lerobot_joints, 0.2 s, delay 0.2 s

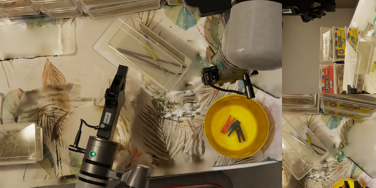R joints 66 78 -131 -103 -97 -92 251, 274 -140 138, 0 0 -100, 8 -100 0, 17. L joints 18 -123 150 63 145 -53 -63, 322 46 96, 93 -36 0, 0 0 -100, 2. Camera 146 -45 856, 16 8 -98, -11 -99 -10
{"right_j1.pos": 66.2, "right_j2.pos": 77.5, "right_j3.pos": -130.7, "right_j4.pos": -102.9, "right_j5.pos": -96.9, "right_j6.pos": -91.9, "right_j7.pos": 250.8, "right_grip.pos": 26, "left_j1.pos": 18.4, "left_j2.pos": -122.6, "left_j3.pos": 150.0, "left_j4.pos": 63.1, "left_j5.pos": 145.1, "left_j6.pos": -52.9, "left_j7.pos": -63.5, "left_grip.pos": 3}

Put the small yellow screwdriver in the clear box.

{"right_j1.pos": 66.3, "right_j2.pos": 77.5, "right_j3.pos": -130.7, "right_j4.pos": -102.9, "right_j5.pos": -96.9, "right_j6.pos": -91.9, "right_j7.pos": 250.8, "right_grip.pos": 25, "left_j1.pos": 13.9, "left_j2.pos": -125.5, "left_j3.pos": 152.6, "left_j4.pos": 55.1, "left_j5.pos": 140.4, "left_j6.pos": -58.2, "left_j7.pos": -62.9, "left_grip.pos": 0}
